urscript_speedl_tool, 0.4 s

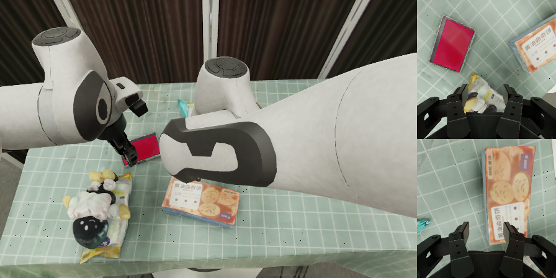R -19 638 269, -14 98 -11, -31 -15 -94, 50. L -206 597 287, 5 99 -12, 70 -12 -71, 50. Camera 756, 0 88 48, 100 0 0

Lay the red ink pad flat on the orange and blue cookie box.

speedl(in_tool([-0.174, -0.068, 0.003, -0.20, 0.05, 0.11]), a=5) # right
rq_move(105) # right
speedl(in_tool([0.011, -0.099, 0.000, -0.34, 0.05, -1.11]), a=5) # left
rq_move(106) # left
